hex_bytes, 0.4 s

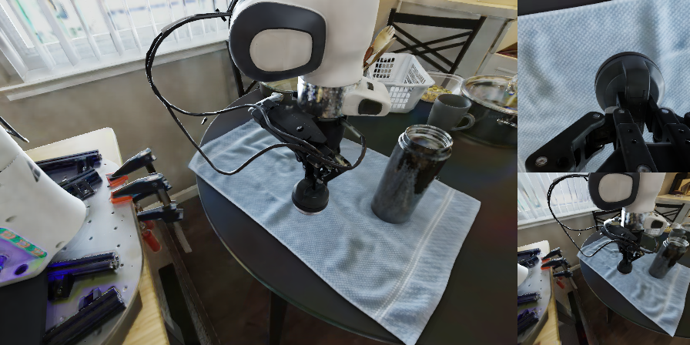R 96 366 352, 0 100 -1, -55 0 83, 20. Camera 483, -3 69 72, 100 4 0

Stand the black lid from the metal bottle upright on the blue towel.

7FB8018D57FC80B7FAFFE
